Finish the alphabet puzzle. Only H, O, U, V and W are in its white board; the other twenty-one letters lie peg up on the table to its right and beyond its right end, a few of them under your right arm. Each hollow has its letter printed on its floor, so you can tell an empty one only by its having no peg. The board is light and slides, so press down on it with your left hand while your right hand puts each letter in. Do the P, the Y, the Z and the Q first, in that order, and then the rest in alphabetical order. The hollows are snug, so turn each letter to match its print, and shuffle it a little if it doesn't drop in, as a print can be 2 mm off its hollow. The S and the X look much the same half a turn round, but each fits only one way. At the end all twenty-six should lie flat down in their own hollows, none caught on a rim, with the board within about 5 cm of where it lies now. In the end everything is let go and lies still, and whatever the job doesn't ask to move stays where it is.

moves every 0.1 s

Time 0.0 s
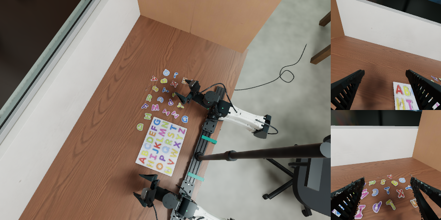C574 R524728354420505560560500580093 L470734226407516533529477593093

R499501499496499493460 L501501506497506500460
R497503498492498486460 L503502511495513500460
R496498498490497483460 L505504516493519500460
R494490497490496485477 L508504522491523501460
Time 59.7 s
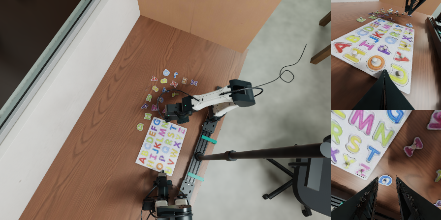C574 R523765319486599500473496596037 L501775241500548588599488506000

R477486542505494505500 L503519488486500498500
R481489532504494504500 L503519488486501498500
R482490533504494504500 L503519489486501498500
R482491538504495504500 L503519489486501498500
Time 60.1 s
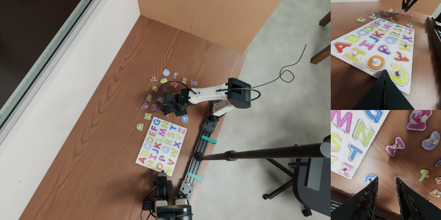C574 R521764330488599503471494595037 L501775241500548588599488506000

R480491544505496503500 L503519489486501498500
R481491534505496504500 L503519488486501498500
R480490535505496504500 L503519488486500498500
R479490541505496504500 L503519488486501498500
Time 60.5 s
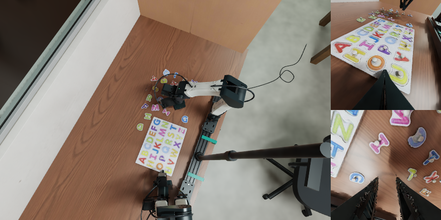C574 R519765341490599504469493595037 L501775241500548588599488506000

R478491549505497503500 L503519489486501498500
R481491536505497504500 L503519489486501498500
R482491537505496504500 L503519489486501498500
R481491542504497504500 L503519488486501498500
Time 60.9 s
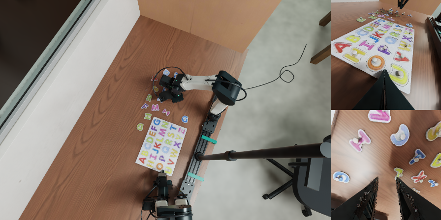C574 R517765352492600505468493594037 L501775241500548588599488506000

R480491550504497503500 L503519488486500498500
R483491536504497503500 L503519488486501498500
R484491536504497503500 L503519489486501498500
R484492541504497502500 L503519489486501498500
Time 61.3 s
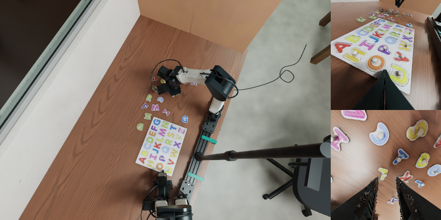C574 R514766363492600506466492594037 L501775241500548588599488506000

R483493550504498502500 L503519488486501498500
R484494550503498501500 L503519488486501498500
R484494550503497501500 L503519489486501498500
R484494551504497502500 L503519489486501498500
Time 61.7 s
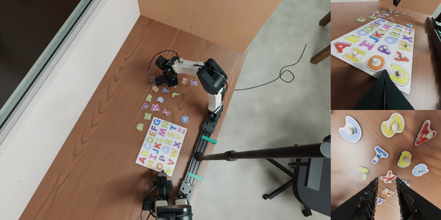C574 R510767378494600505466493594037 L501775241500548588599488506000

R485496551504497502500 L503519488486501498500
R485497551503497501500 L503519488486501498500
R486497546503498501500 L503519488486501498500
R487500542503498501500 L503519489486501498500
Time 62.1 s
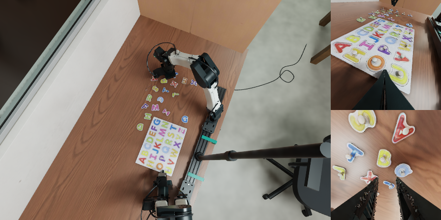C574 R507769391495600505464494593037 L501775241500548588599488506000

R489501538502498501500 L502519489486501498500
R491502534 L503519489486501498500
R493505526501498500500 L503519488486501498500
R495506518500498500500 L503519488486500498500
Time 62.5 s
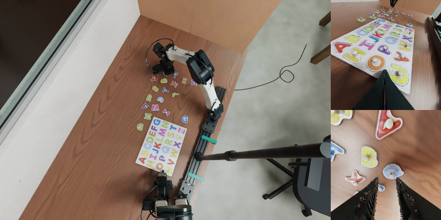C574 R506772398497600503462496592037 L501775241500548588599488506000

R495506515 L503519488486501498500
R495503513501500501500 L503519489486501498500
R495501512501500501500 L503519489486501498500
R495501510 L503519489486501498500
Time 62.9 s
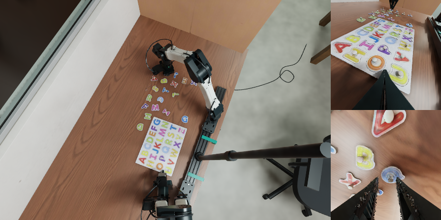C574 R506776399500600500460499592037 L501775241500548588599488506000

R496502509501501501500 L503519488486501498500
R497503508 L503519488486500498500
R496502508501501501500 L503519488486501498500
R496499509 L503519489486501498500
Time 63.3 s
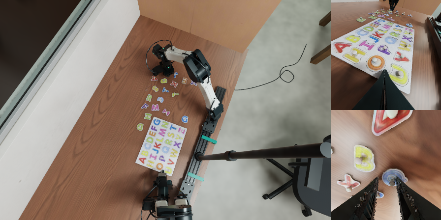C574 R507778399501600499460501592037 L501775241500548588599488506000

R495497510502501502500 L503519489486501498500
R495496510502501502500 L503519489486501498500
R495496510502501502500 L503519488486501498500
R495496510502501502500 L503519488486500498500
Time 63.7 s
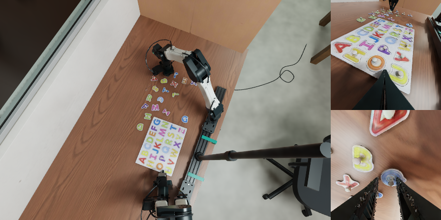C574 R506778400501600499460501592037 L501775241500548588599488506000

R497497507 L503519488486501498500
R497497504 L503519489486501498500
R498498503 L503519489486501498500
R498498502 L503519488486501498500
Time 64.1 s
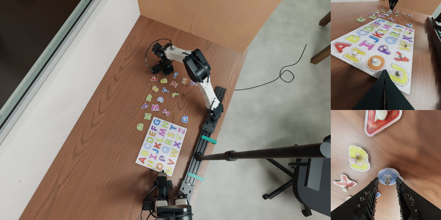C574 R506777401500600500461500592037 L501775241500548588599488506000

L503519488486501498500
L503519489486501498500
L503519489486501498500
R501500501501500499500 L503519488486501498500
R503500502 L503519488486500498500
R503500501501500498463 L503519488486501498500
R503500501501500498463 L503519489486501498500
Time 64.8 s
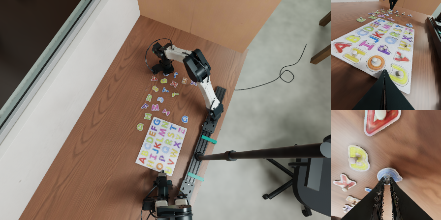C574 R506777401500600500461500592011 L501775241500548588599488506000

R502500501501500499487 L503519489486501498500
R501499502502500499493 L503519489486501498500
R498480505505503502493 L503519488486501498500
R495462507508507506493 L503519488486500498500
R493455505509512507493 L503519488486501498500
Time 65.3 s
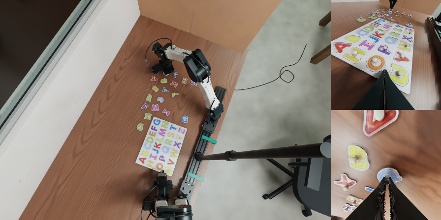C574 R505775402499600502463497593008 L501775241500548588599488506000

R493451501509516508493 L503519489486501498500
R495460486506518506493 L503519489486501498500
R498471471502519504493 L503519489486501498500
R499481457499518502493 L503519488486501498500
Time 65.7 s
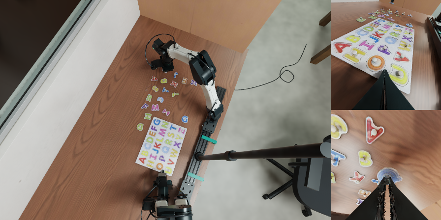C574 R505764399494599508478490597008 L501775241500548588599488506000

R497487451499517503493 L503519488486500498500
R497489455500516503493 L503519488486501498500
R497489456500515504493 L503519489486501498500
R496490456501515504493 L503519489486501498500
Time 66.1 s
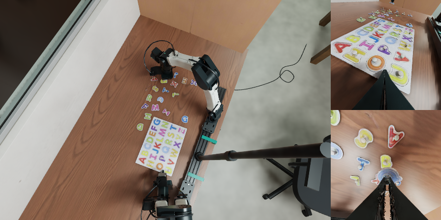C574 R504763384495600507491493599008 L501775241500548588599488506000

R496491453501515505493 L503519489486501498500
R496492465501512504493 L503519488486501498500
R497492465500512504493 L503519488486500498500
R498494462500513504493 L503519488486501498500
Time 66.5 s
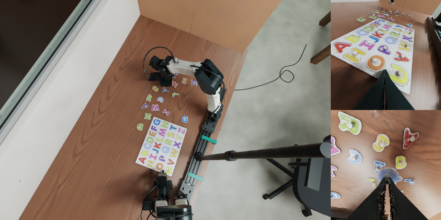C574 R504763372494600507501493600008 L501775241500548588599488506000

R498495454499513504493 L503519489486501498500
R497494465500511505493 L503519489486501498500
R498494465500512505493 L503519488486501498500
R498495461499513504493 L503519488486501498500
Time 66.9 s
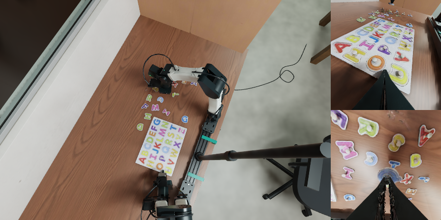C574 R503763361493600507509494599008 L501775241500548588599488506000

R498495453498513504493 L503519488486501498500
R498495464499512504493 L503519489486501498500
R499496464498513504493 L502519489486501498500
R499497461498514504493 L503519489486501498500
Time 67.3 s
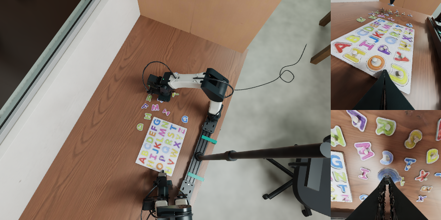C574 R502763349493600506518496598008 L501775241500548588599488506000

R499497454497514504493 L503519488486501498500
R499496463498512504493 L503519488486500498500
R499496463497513504493 L503519488486501498500
R500497460497513504493 L503519489486501498500
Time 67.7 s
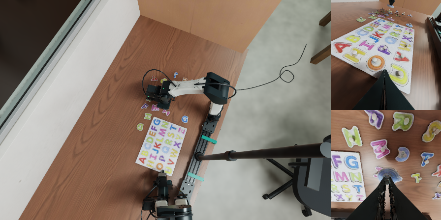C574 R501763337492600505527497596008 L501775241500548588599488506000

R500497453496514504493 L503519489486501498500
R501497462496512504493 L503519489486501498500
R501497463496513503493 L503519488486501498500
R502498460495514502493 L503519488486500498500
